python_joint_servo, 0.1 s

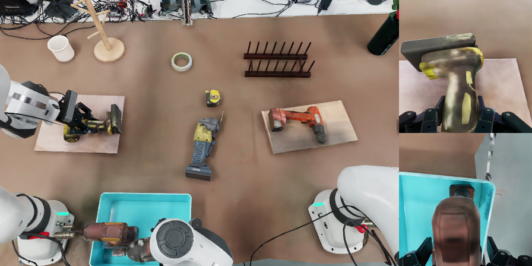R joints -7 -68 92 -115 76 110 146, -117 87 175, -1 19 -98, -100 -6 0, 78. L joints -36 13 31 -151 -74 132 155, 371 394 44, -4 -63 -78, -100 7 -1, 47. Camera -155 -28 1072, 42 -1 -91, -4 -100 -1
right.servo_j([-0.125, -1.178, 1.599, -2.004, 1.328, 1.916, 2.540])
right.gripper.move(0.078)
left.servo_j([-0.622, 0.234, 0.538, -2.629, -1.292, 2.308, 2.708])
left.gripper.move(0.047)

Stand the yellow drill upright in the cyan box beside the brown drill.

left.servo_j([-0.628, 0.170, 0.554, -2.648, -1.230, 2.319, 2.650])
left.gripper.move(0.007)
